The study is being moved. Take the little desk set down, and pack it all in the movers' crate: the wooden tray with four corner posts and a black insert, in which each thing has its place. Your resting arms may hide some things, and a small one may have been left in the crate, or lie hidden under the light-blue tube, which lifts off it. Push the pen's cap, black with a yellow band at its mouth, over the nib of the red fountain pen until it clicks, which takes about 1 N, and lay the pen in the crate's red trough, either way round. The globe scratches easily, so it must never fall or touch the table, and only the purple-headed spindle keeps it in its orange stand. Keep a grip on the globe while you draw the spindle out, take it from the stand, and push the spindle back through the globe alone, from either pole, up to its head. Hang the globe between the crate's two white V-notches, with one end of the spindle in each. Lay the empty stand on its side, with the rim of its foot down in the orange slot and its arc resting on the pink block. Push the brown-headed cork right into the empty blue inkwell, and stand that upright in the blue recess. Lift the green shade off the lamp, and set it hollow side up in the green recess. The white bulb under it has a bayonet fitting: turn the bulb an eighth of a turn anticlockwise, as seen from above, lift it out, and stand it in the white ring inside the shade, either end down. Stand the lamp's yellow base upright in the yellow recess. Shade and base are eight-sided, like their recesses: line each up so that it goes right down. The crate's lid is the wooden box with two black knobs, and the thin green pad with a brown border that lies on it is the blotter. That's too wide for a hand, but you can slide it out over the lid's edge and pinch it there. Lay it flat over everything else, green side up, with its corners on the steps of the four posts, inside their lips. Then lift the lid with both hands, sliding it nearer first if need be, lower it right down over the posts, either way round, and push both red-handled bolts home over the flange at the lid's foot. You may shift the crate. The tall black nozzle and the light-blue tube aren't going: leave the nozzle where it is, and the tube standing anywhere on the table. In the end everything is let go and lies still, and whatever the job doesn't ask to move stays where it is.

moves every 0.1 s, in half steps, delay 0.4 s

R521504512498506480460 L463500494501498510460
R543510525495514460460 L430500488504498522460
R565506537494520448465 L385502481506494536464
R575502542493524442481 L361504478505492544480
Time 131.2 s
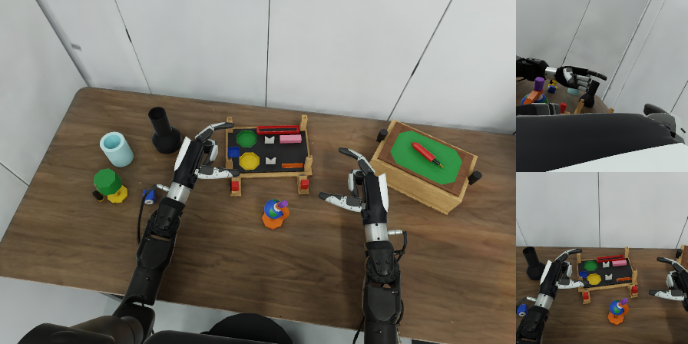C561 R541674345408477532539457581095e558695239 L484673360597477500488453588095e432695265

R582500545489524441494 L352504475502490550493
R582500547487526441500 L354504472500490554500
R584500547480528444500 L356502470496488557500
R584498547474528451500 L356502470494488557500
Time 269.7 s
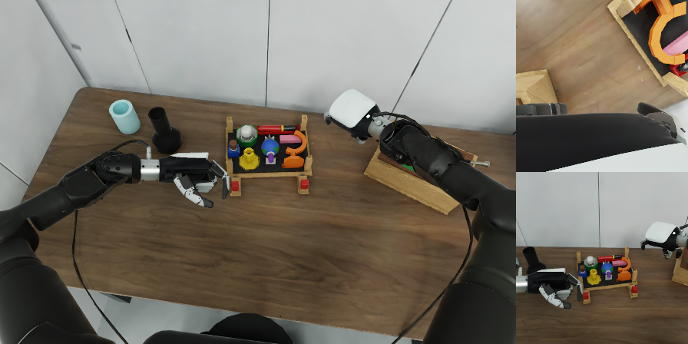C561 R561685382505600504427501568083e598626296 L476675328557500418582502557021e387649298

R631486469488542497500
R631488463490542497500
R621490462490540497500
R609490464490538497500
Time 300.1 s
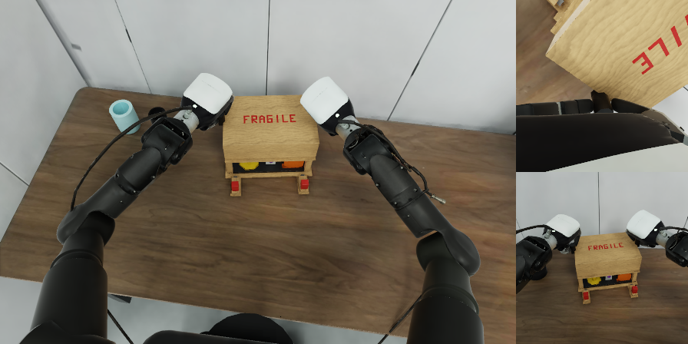C561 R536671383507594533425483564020e585656292 L476672382513598515568480571019e414664308

R498506500 L500512498
R500508500 L502510500
R498510502 L502510500
R498512502 L502512500
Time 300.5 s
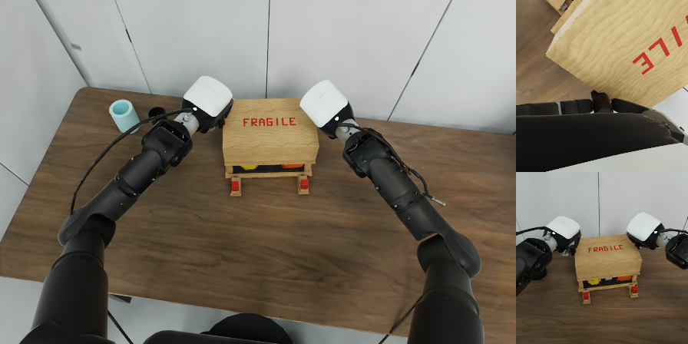C561 R536673383506594533425483564020e585657291 L476673381513598515568480571019e414665307

R498508502 L502508500
hold
hold
R500496502 L500496502
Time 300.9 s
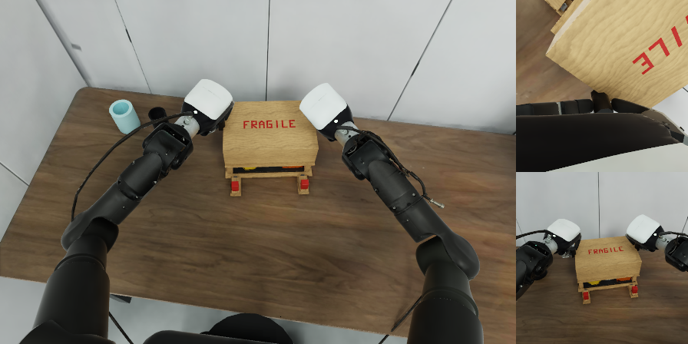C561 R536675382507594533425483564020e585658291 L475676381514598515567480571019e415667305

R500496502 L500496502
R500496502
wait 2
R500518500 L500518502
R500534500 L500536502
R500536498 L502534500
R498534498 L502532500500500500490
R498528500 L500528500
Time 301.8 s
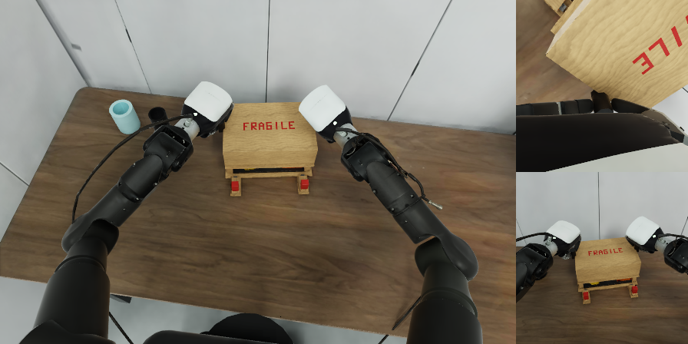C561 R536676383507594534425482564020e584659290 L475677382514598516567479571019e415668304

R500526500500500500490 L498524500
R500522500 L500522500502502502490
R500518500 L500518500
R500516498 L500516500
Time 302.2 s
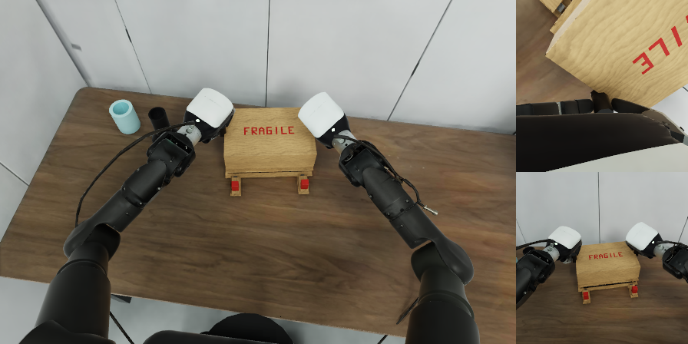C561 R536683383507594534425482564020e583661289 L475684382514598516567479571019e415671302

R500514498 L500514500
R500514498 L500514500
R500516500 L500514500
R500510500 L500510498
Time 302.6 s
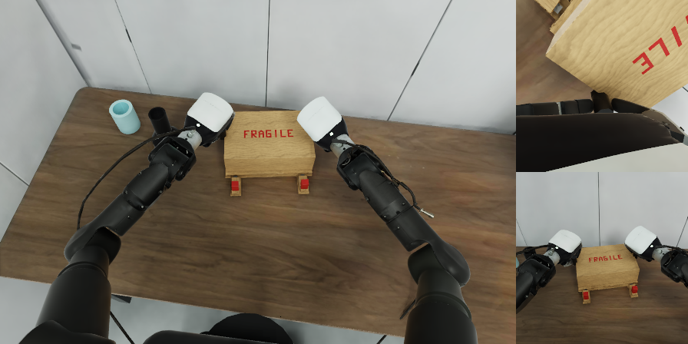C561 R536686383507594534425482564020e583662288 L475687382514598516568479570019e415672301

R500506498 L500506498
R498504498 L500504500
hold
R500504500 L502504500e508506497
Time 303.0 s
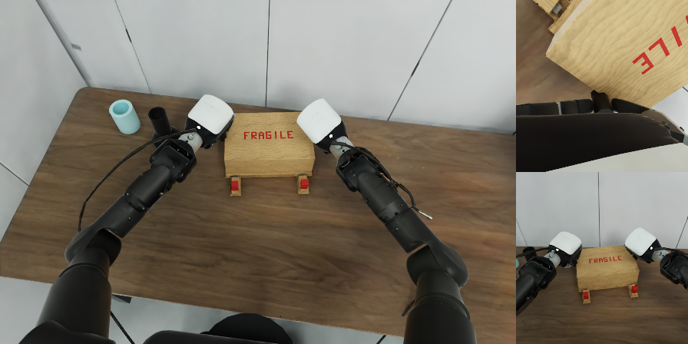C561 R536687383506594534425482564020e582663288 L475688382514598517568478570019e416673300

L502504500e507506495
R498502498 L500504500
R496502498 L500506498
L500506498
R498502498500500500528 L500504500498500500528
R498502498500500500528 L502504500498500500528
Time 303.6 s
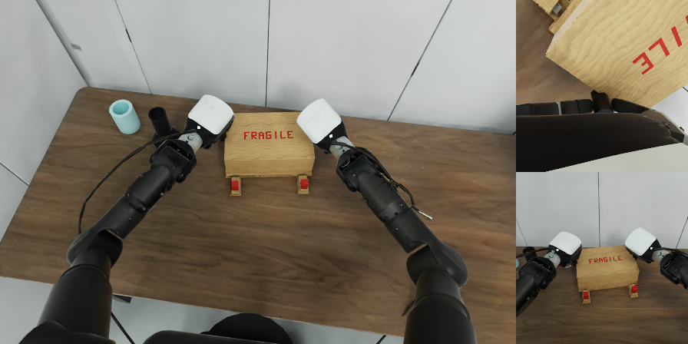C561 R536687383506594534425482564020e582663288 L475688382514598517568478570019e416673300

R500504500500500500515 L502504500498500500515
R506504499500500498505 L498502500500500500505
R506502499 L496500500
R504502500
R504502500
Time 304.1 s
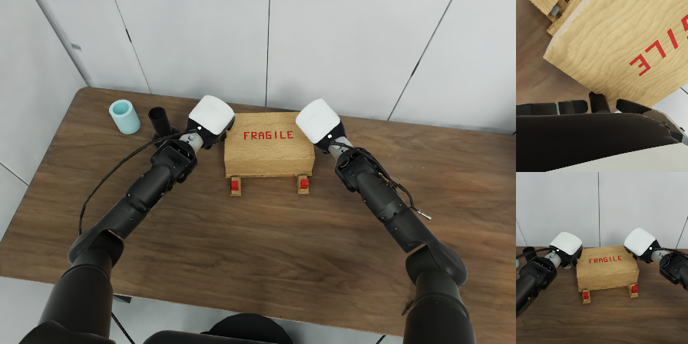C561 R535687383506594535425481563034e582663288 L476689382514598517568478570032e417673300

R501472494502498498496 L502472498502502502500
R499442490506494497500 L503444494506506501500
R486454445517468492500 L517454458517534508496
R479478404526446485500 L529478422524558517500
R484520377520440480500 L520514395519564524500
R491552370507444477500 L513538384509562527500
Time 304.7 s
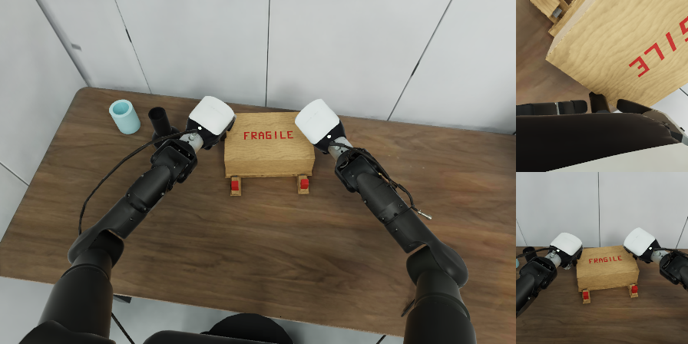C561 R535686382506593535424482562034e584663287 L476688381513598516569480570033e415673299

R496558390501452476500 L506542397505554528500
R496556408499456476500e551452486 L506542411503548528500e448450506
R497552442498464478500e533448510 L505542439500536522500e464450516
R503548470498472480500 L500542462502528518500
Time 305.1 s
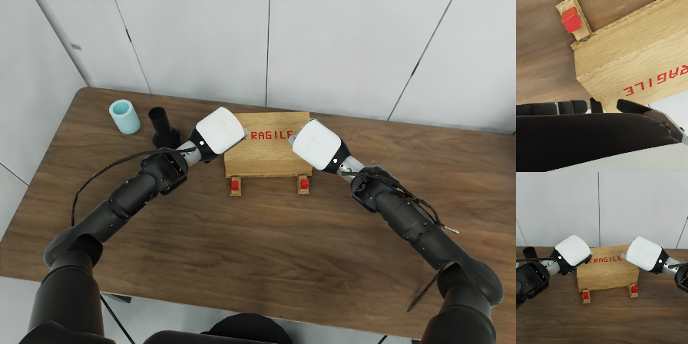C561 R530683362499586551404484525034e596660279 L483685364509596526593483531033e405668298

R504526502501486490500 L499530488503514510500
R506518513502496496500 L496528504501504506500e494478515
R503510510e498482518 L496518504e493478513
R496502504e502482516 L495504507
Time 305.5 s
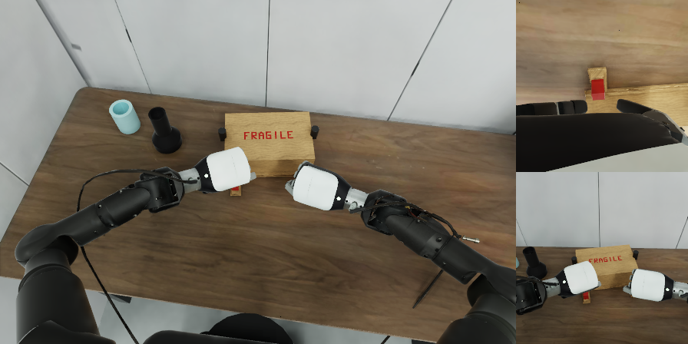C561 R528694348498587550400498499034e603655275 L485693349502597525600497503033e398663298

R498496504 L496496504
R500492504 L498496504
R500492504 L498496502
R500494504 L500496504
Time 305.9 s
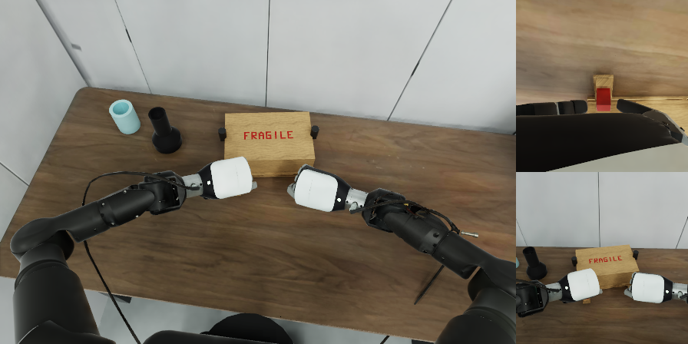C561 R529698349499587550400501498034e603653277 L485698348500597525600500500033e397660299

R500496504
hold
hold
hold
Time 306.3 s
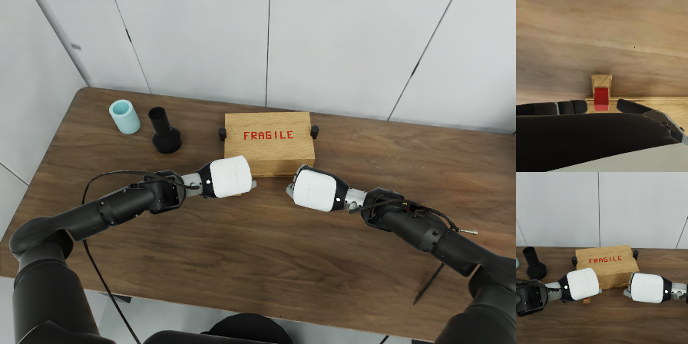C561 R529697349499586550400501497034e603652278 L485697349500597525600500501033e397660299

hold
R502506504 L498506504500498498500
R503512510 L499512508
R503518512 L497520508
R501520512e492494515 L497524506e499484512
R495518509e490492517 L500524502e498482514
